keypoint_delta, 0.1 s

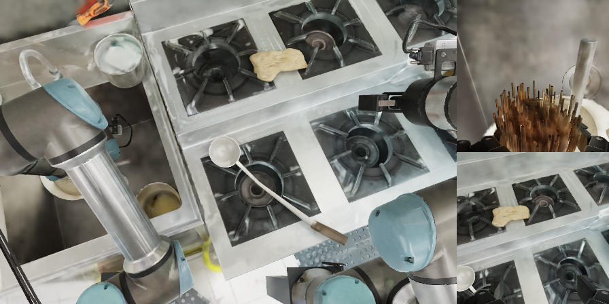R 312 546 309, -2 86 50, 100 0 4, 88. L -482 1174 447, -22 98 -3, 14 0 -99, 79. Camera 1318, 1 94 35, 100 -1 0

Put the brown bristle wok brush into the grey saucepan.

L499507500495500540507500460
